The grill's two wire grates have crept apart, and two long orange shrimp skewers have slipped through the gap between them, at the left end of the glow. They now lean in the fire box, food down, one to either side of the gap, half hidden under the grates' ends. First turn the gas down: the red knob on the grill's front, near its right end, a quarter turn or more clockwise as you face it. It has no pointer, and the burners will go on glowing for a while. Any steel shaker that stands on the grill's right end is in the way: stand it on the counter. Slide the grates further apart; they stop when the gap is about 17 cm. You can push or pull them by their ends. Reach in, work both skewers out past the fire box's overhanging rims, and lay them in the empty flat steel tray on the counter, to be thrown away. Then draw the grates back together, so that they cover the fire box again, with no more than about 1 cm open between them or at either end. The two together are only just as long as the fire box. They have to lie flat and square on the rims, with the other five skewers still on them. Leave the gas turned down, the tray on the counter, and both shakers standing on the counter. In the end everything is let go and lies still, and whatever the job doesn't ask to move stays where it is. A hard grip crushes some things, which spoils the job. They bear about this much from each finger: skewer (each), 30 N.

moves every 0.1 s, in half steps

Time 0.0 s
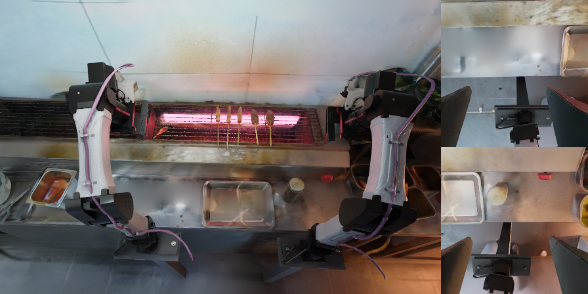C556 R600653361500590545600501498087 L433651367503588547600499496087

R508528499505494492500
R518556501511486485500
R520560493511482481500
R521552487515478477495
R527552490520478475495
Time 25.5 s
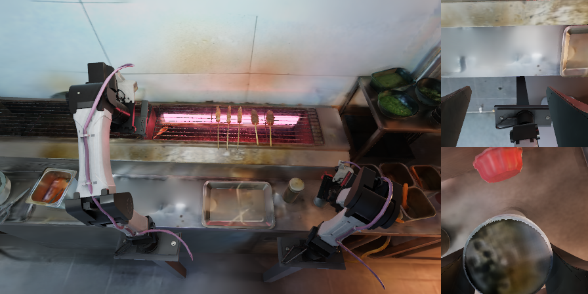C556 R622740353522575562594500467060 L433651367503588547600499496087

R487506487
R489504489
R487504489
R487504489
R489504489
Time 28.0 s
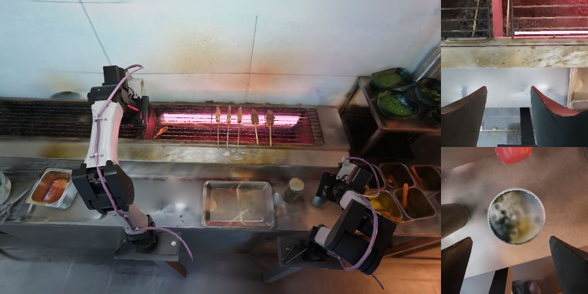C556 R617725347517579559595503469087 L430668391502585553600500496048

R530384534513500489500 L490560561500498500488
R532384534513500489500 L490560559500498500488
R536384538513500487500 L490560557498498500488
R541384539513500487500 L490562559498498500488
R541390539513500487500 L490558559500498500488
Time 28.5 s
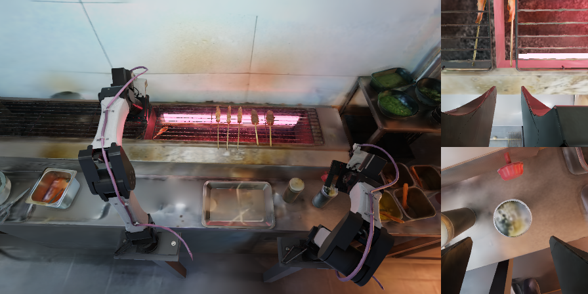C556 R620707350518578560595503468087 L428680405502584554600500497025

R541394541511498489500 L490556561502498500488
R537398542509496491500 L492554565502498500488
R533406542507496492500 L492550563502498500490
R515416545507490492500 L494546569502498500492
R499424548505486492500 L499536576506500502494
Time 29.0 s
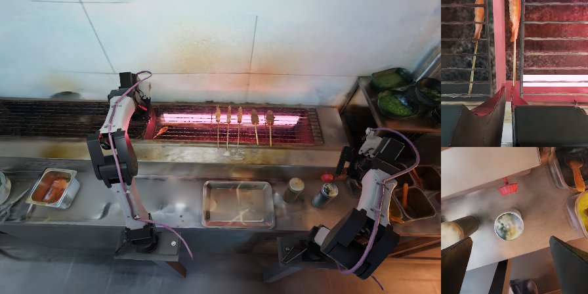C556 R624692355518577561595503468087 L426693416502585553600499498004

R491432547505484492500 L501530578506500502495
R467440552503478492500 L503518554
R451448553503474492500 L502502532
R447454553503474492500 L501488520508500501500
R472464540503484492500 L499480520508500501500
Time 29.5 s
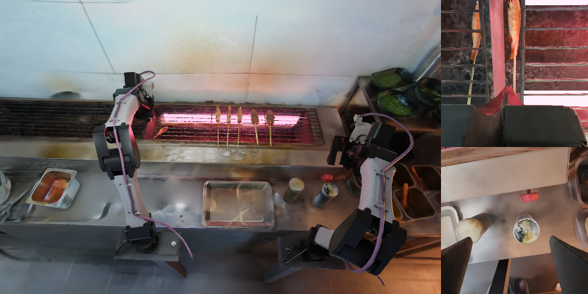C556 R614686362507578562599504484087 L426699423503585553600499497000

R480468533503490492500 L501484516506500502500
R480470531503490492500 L501484514506500502500
R476468534503490492500 L501490510
R482468531503492492500 L500496506
R488470529504494494500 L500496506
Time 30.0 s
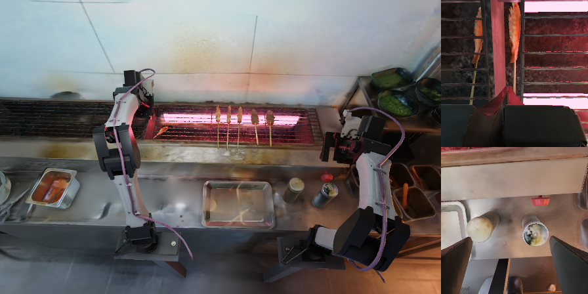C556 R608684365502579561600503492087 L427696424502584555600499497000

R492472527506496494500
R492472527506496494500
R492472527506496494500
R492472527506496494500
R494474524506496494500
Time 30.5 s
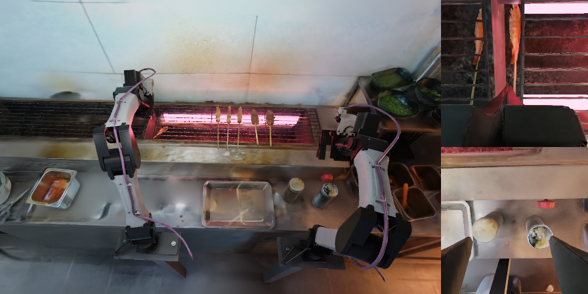C556 R605683367500580561600503496087 L427696425502583555600499497000

R497474522505498492500
R503476520505500492500
R505476520506502494500
R507476518506502494500
R507476518508502494500
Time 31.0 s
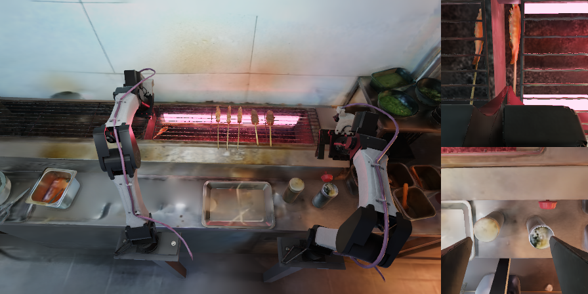C556 R604683367499580560600503497087 L427696425502583555600499497000

R507476518508500494500
R505480516506500494500
R505486512504500496500
R503494508
R502498504
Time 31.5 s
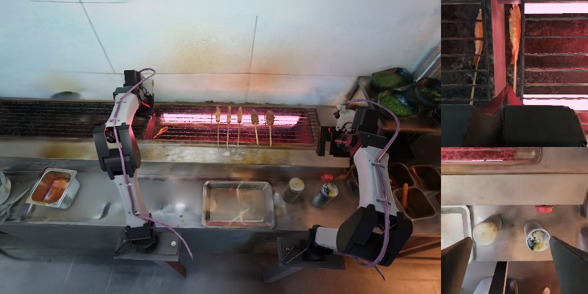C556 R605680369501578562600501497087 L427696425502583555600499497000

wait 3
L500516498496498500500
L500530498492500501500
L500538496490500499500
L500530496492500499500
L500522496
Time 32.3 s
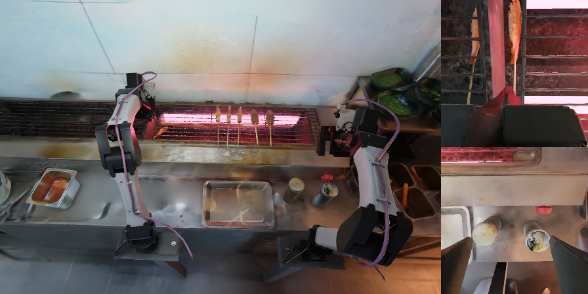C556 R605680369501578562600501497087 L427702425502585552600499497000

L500516494496500500500
L502520494494500498500
L501528492492500499500
L501530492492500499500
L501526492492500499500
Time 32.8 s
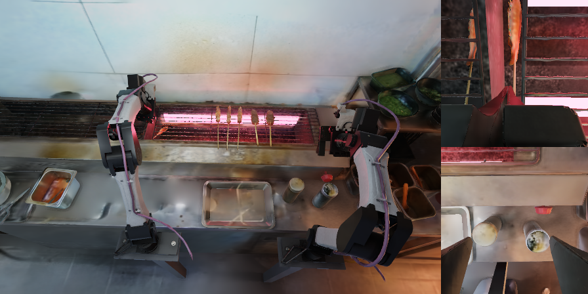C556 R605680369501578562600501497087 L427705425502587550600499497000

L501520492494500498500
L501514492
L501508492
L501506492
L501506492
L501506492
L501506492
L499506492
L499506492
L500506494
L500506494
L500506494
L500506494
L500506494
L500504496
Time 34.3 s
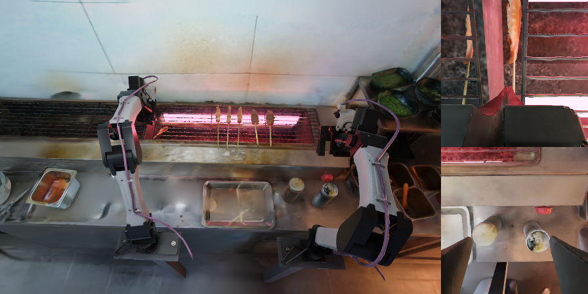C556 R605680370501578562600501497087 L427707424503588548600498498000

hold
L480498501
L460498501
L446498505
L435494510
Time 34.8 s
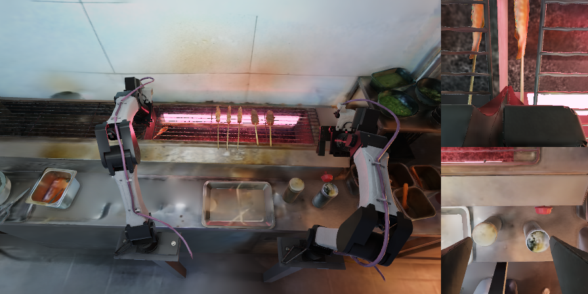C556 R605680370501578562600501497087 L422708422502589546600498500000

L435490516504504502500
L439482520508506501500
L423482521508506505500
L405484518509502509500
L395488515507500512500
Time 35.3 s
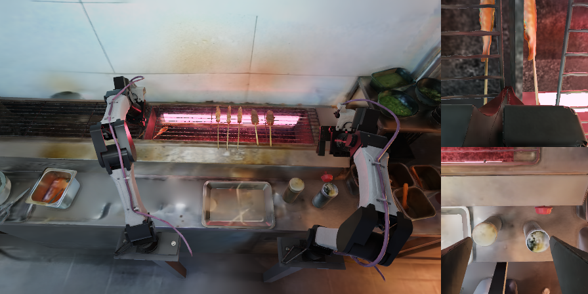C556 R605680370501578562600501497087 L415708424509588546600492497000

L389492513505500514500
L388494511505500514500
L390496509505500514500
L396496507505500514500
L400498506503500516500
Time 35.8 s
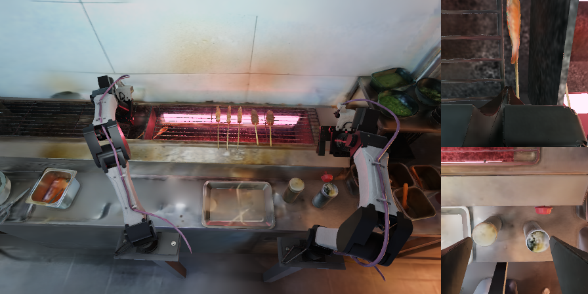C556 R605680370501578562600501497087 L403707425509588547600491497000

L430498504503500516500
L456498503503500516500
L494496500503500514500
L524496498503500514500
L546488495501498514500
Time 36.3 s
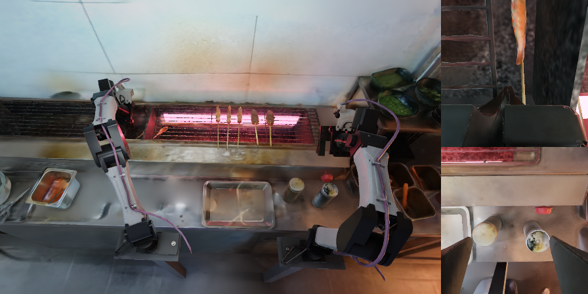C556 R605680370501578562600501497087 L403713424507589544600493497000

L560464500507498512500
L575446509513498509500
L577440511514498507500
L577446509512496505500
L577456507512494503500
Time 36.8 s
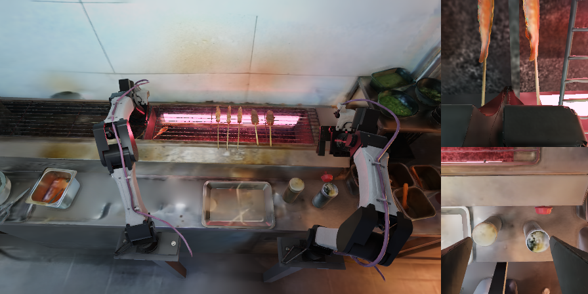C556 R605680370501578562600501497087 L420712423505590543600497495000

L551460507510494503500
L551460507510494503500
L557460508512496503500
L563462508512496503500
L573466507512498501500
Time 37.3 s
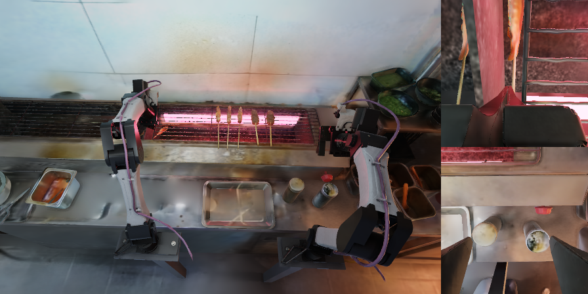C556 R605680370501578562600501497087 L427712422498590544600502499000

L591472508512500495500
L603478507509504489500
L611484505507506486500
L614488501505506484500
L618490500505508482500
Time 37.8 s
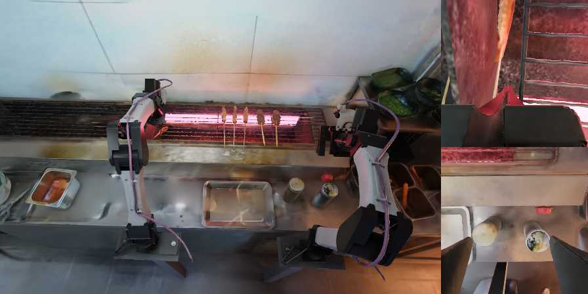C556 R605680370501578562600501497087 L436710423492588546600508501000

L618490500505508482500
L606490499505508480500
L596490498503508480500
L578490499502510476500
L562490500502512476500
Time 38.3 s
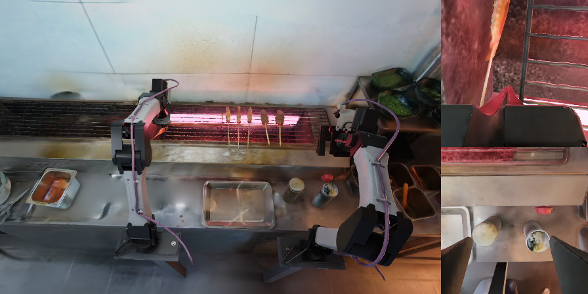C556 R605680370501578562600501497087 L439710423489588546599511504000

L534488500502514474500
L506486500502514474500
L492484499503514478500
L480474475495512486510
L467466452490508493510
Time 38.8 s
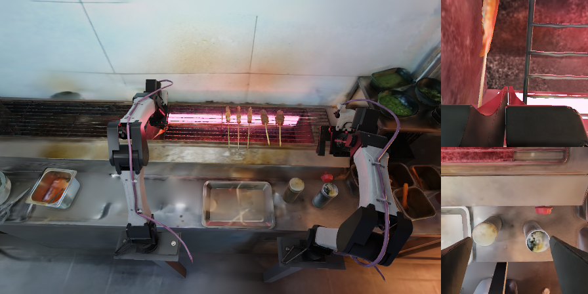C556 R605680370501578562600501497087 L438711420499591541600500500005

L460454446490508497508
L472448470500506498500
L477442477504506500510
L482448475502506500510
L480450471500506500506
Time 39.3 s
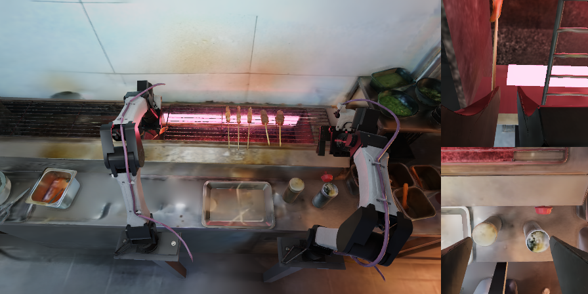C556 R605680370501578562600501497087 L432709410501595531600499500019

L479452479504506500500
L481454485506506500500
L485456487506504500500
L489458487506504500500
L489460489506504500500
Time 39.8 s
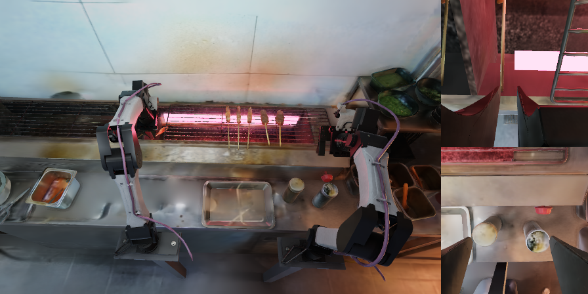C556 R605680370501578562600501497087 L430707406501596527600499499019

L489460489506504500500
L487462489506504500500
L490464495506504500500
L492464499508504499500
L494466502510504499500
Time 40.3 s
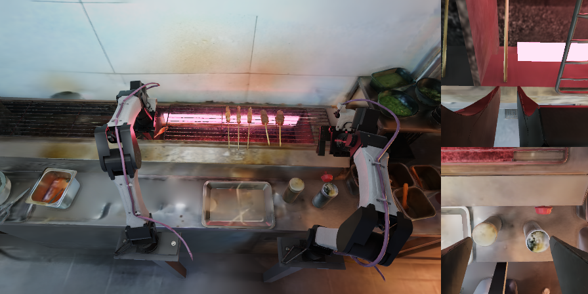C556 R605680370501578562600501497087 L429706403501597524600499499019

L496464506512504499500
L496464506510504499500
L496466506510504499500
L496468506510502499500
L496478506508502499500
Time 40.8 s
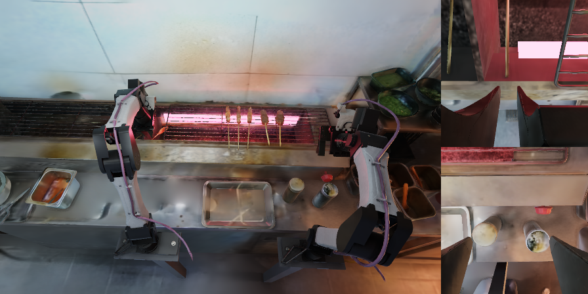C556 R605680370501578562600501497087 L428703403502596527600499498019

L498488506
L500496504
L500500504
L500500504
L500500504
L500500504
L498500504
L500500504
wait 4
L499528512
L499552518496500500500
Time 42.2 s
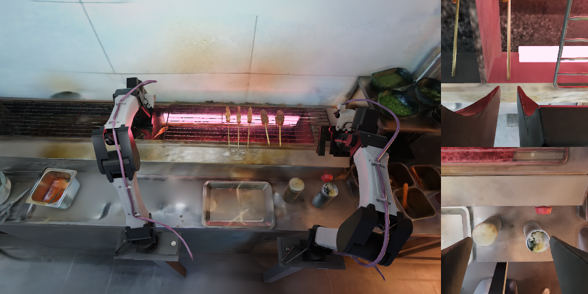C556 R605680370501578562600501497087 L428701406502595532600499497019

L499570514492500501500
L502572500486500499500
L502572496484500499500
L502566494486500499500
L502568496486502501500
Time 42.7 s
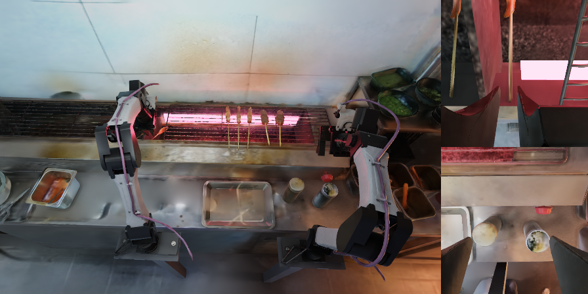C556 R605680370501578562600501497087 L427707409502595532600499497019

L503566492486502501500
L503560490486502499500
L503558488486502501500
L503558488486502501500
L503558488486502501500
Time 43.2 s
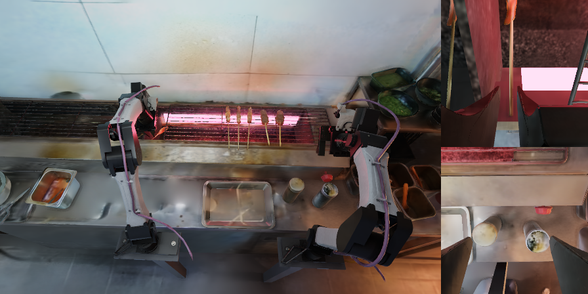C556 R605680370501578562600501497087 L427712411502595531600499497019

L503558488486502501500
L503552486486502501500
L503546484488502501500
L503540484488502501500
L505540482488502501500
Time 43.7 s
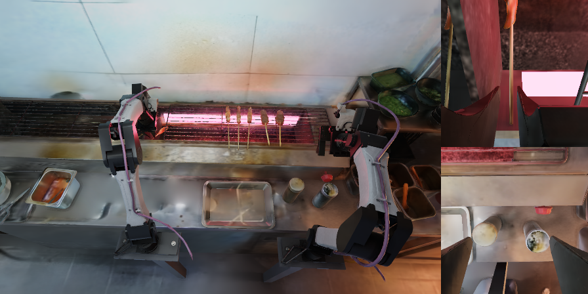C556 R605680370501578562600501497087 L427714412502595531600499497019

L505540482488502501500
L505540480488502501500
L503538482488500501500
L501528484490500501500
L501512492
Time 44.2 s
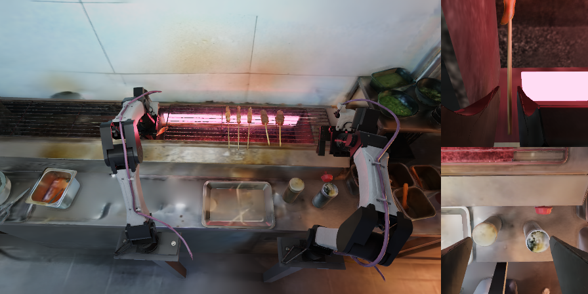C556 R605680370501578562600501497087 L427719410502596526600498497019

L502502496
hold
hold
L502498498500500500494
L502498498500500500494
L502498498500500500490
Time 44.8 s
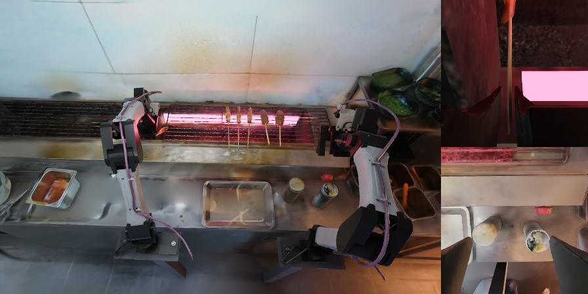C556 R605680370501578562600501497087 L427720410502597526600499497012

L500498500500500500492
L500498500500500500494
L500498500500500500495
hold
hold
L501486508498500500504
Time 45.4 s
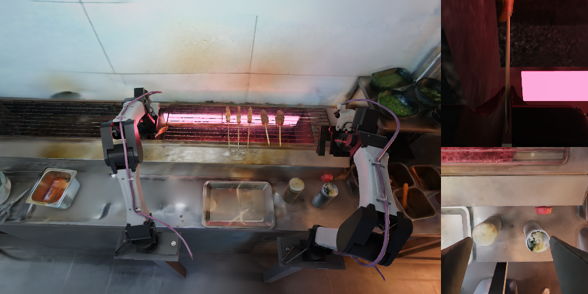C556 R605680370501578562600501497087 L427719410502597525600499497004

L501476518
L500466530498500500500
L498462538498500500500
L498454536
L498446534
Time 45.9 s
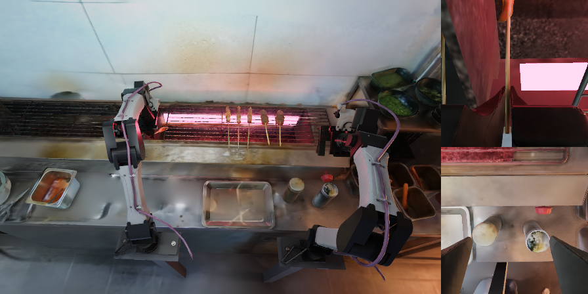C556 R605680370501578562600501497087 L428714411503598518600498496005

L499436510508498501500
L499430492510498501500
L499420460512498501500
L502398438518498501500
L500386430528496500500
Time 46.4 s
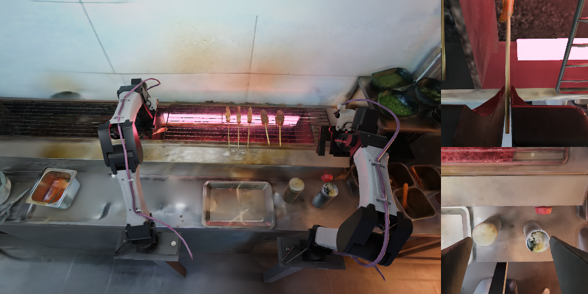C556 R605680370501578562600501497087 L428706404503599516600498496005

L498390434534496500500
L498410442540498499500
L493426448544498497500
L493432450548498497500
L495434452552500495500
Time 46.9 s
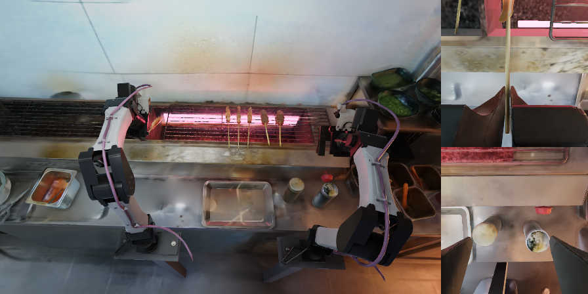C556 R605680370501578562600501497087 L428690390501590543600500498005

L499432454554500495500
L499434454552502495500
L505438456550506495500
L509444457548510495500
L526456460540518493500
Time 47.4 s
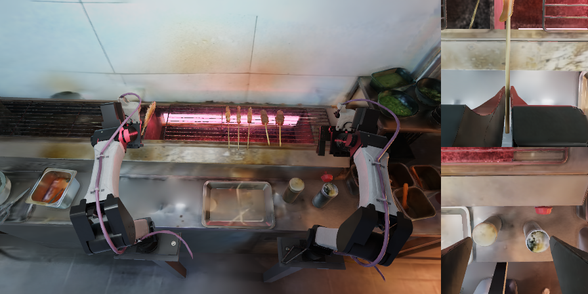C556 R605680370501578562600501497087 L428680379502572569600500497005

L538464466532526494500
L556478472522538495500
L569486478518546495500
L577492479514552495500
L585494477512556495500
